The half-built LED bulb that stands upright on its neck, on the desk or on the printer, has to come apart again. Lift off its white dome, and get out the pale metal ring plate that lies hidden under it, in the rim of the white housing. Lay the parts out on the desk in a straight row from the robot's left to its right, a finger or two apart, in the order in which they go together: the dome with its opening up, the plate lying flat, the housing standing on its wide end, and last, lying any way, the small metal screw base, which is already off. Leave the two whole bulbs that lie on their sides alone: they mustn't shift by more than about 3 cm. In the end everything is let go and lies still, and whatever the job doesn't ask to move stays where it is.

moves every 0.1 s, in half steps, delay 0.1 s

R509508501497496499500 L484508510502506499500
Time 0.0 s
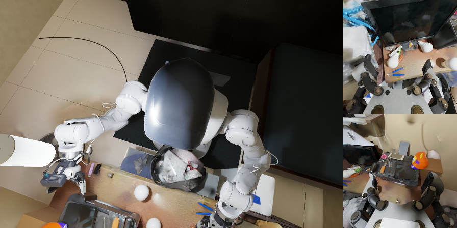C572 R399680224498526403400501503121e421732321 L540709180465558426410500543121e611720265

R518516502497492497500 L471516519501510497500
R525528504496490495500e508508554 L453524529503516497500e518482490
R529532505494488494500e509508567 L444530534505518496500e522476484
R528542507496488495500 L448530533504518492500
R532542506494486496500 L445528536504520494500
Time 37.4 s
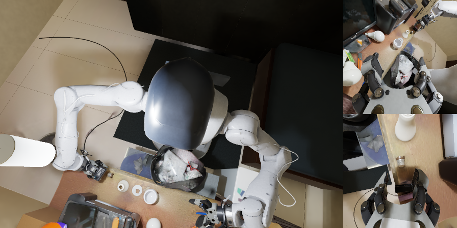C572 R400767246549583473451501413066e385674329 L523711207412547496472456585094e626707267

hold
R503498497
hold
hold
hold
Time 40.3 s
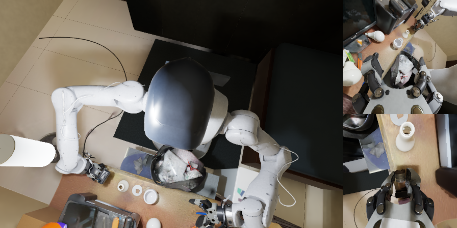C572 R406763240549583472450500414028e385672325 L523711207412547496472456585094e626707267

R513534457501512502490
R513544453503512501490
R512546473504506501490
R506542487503504501490
R501540497
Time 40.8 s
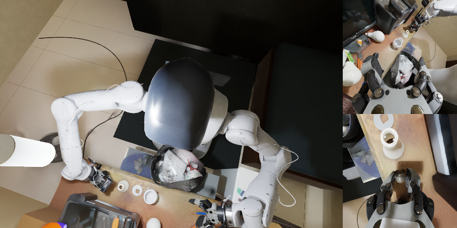C572 R409772231546583468443500418028e386673316 L523711207412547496472456585094e626707267

R499538503
R498524505502498499525
R499510504502500499525
R498502501500500500519
hold
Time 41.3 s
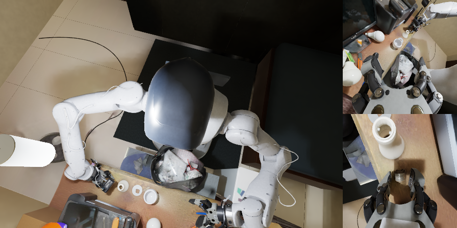C572 R409776231546583468442500418051e387674314 L523711207412547496472456585094e626707267

R499482503
R499464503
R494428500
R491404499
R480390497
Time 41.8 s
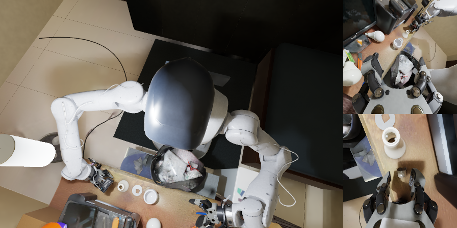C572 R409765232546583470443502418051e386671318 L523711207412547496472456585094e626707267

R475390500
R476416498
R482440498
R490470501
R495488498
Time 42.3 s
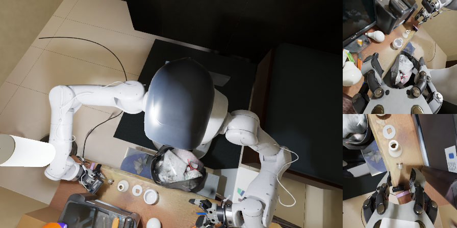C572 R404747233546583468443501418051e385668326 L523711207412547496472456585094e626707267

hold
hold
hold
hold
hold
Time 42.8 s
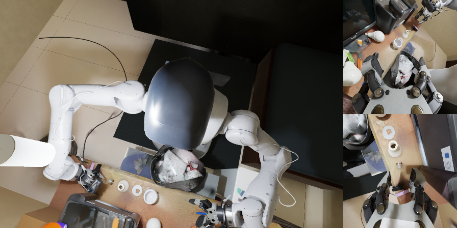C572 R404747233546583468443500418051e385668326 L523711207412547496472456585094e626707267

hold
hold
hold
hold
hold
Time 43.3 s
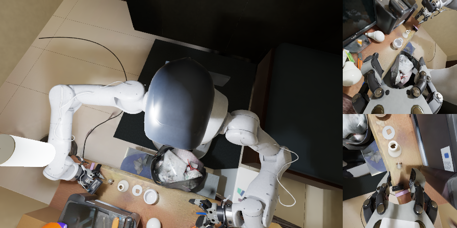C572 R404747233546583468443500418051e385668326 L523711207412547496472456585094e626707267

hold
hold
hold
hold
hold
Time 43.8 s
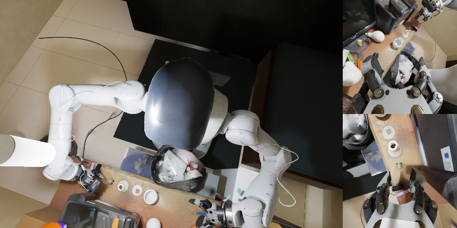C572 R404747233546583468443500418051e385668326 L523711207412547496472456585094e626707267

done
